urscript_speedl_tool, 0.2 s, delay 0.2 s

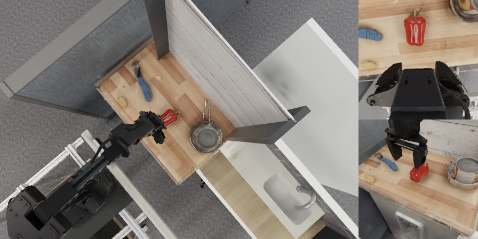R -69 752 20, 0 100 0, 56 0 -83, 55. Camera 860, 1 100 6, 100 -1 0

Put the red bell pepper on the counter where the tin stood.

halt
